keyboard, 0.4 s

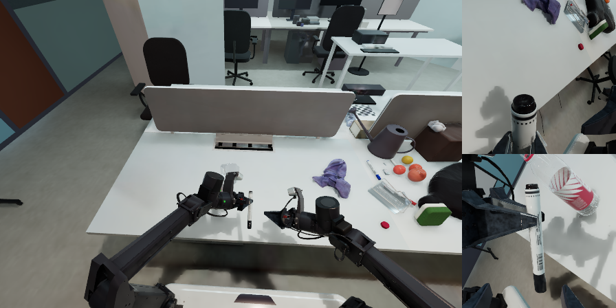R 138 610 307, -83 38 42, 54 73 41, 50. L 67 625 366, 82 50 29, 58 -66 -48, 15. Camera 851, 0 72 70, 100 0 0

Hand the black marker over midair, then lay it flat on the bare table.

R> d37 r29 s1 e5 L> a46 f3 w5 k4 q2 j7 x14
